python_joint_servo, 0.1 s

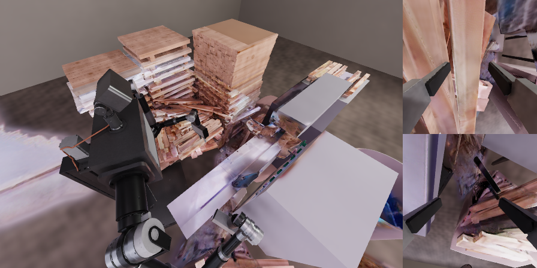R joints 122 -57 -92 -115 52 143 -14, 310 -432 54, -6 1 -100, 64 -77 -5, 82. L joints -94 -97 124 -115 -1 109 -55, 431 198 -75, 16 -20 -97, 33 -91 24, 54. Camera 184 -451 930, 20 56 -80, 94 -34 0
right.servo_j([2.132, -0.988, -1.612, -2.004, 0.904, 2.491, -0.243])
right.gripper.move(0.082)
left.servo_j([-1.638, -1.692, 2.170, -2.012, -0.013, 1.894, -0.966])
left.gripper.move(0.054)

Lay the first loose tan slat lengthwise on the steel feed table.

pass
